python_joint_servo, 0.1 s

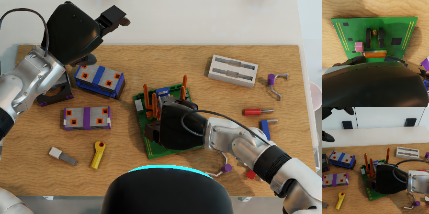R joints -40 -32 62 16 -91 -17 -28, 302 13 51, 45 16 -88, -32 95 1, 29, tips -30 66 135, -30 101 127, -56 40 57. L joints -53 69 -58 8 13 -12 21, 380 130 225, 41 -39 -82, 56 -60 57, 79, tips 11 38 133, 9 130 136, 43 42 57. Camera 0 0 859, 38 4 -92, 9 -100 -1
right.servo_j([-0.701, -0.556, 1.074, 0.274, -1.596, -0.298, -0.496])
right.gripper.move(0.029)
right.move_thumb(-0.030, 0.066, 0.135)
right.move_index(-0.030, 0.101, 0.127)
right.move_middle(-0.056, 0.040, 0.057)
left.servo_j([-0.925, 1.199, -1.019, 0.140, 0.222, -0.204, 0.364])
left.gripper.move(0.079)
left.move_thumb(0.011, 0.038, 0.133)
left.move_index(0.009, 0.130, 0.136)
left.move_middle(0.043, 0.042, 0.057)

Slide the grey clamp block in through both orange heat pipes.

right.servo_j([-0.696, -0.556, 1.071, 0.269, -1.594, -0.293, -0.485])
right.gripper.move(0.048)
right.move_thumb(-0.031, 0.063, 0.136)
right.move_index(-0.030, 0.103, 0.127)
left.gripper.move(0.083)
left.move_index(0.009, 0.129, 0.136)
